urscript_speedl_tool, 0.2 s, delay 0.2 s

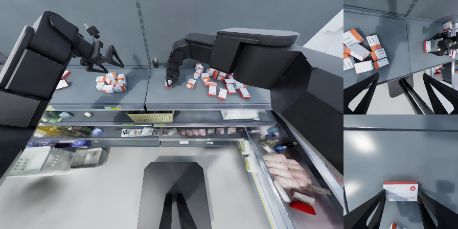R -15 386 455, -27 96 0, -1 0 100, 63. L -256 258 389, 38 87 32, 92 -36 -13, 99. Base. Camera 409, 0 86 51, 100 0 0

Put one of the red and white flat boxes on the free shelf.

speedl(in_tool([0.006, -0.005, 0.006, 0.01, 0.00, -0.01]), a=5) # right
rq_move(105) # right
speedl(in_tool([0.000, 0.000, 0.000, 0.00, 0.00, 0.00]), a=5) # left
rq_move(3) # left
set_base([0.000, 0.000, 0.00])
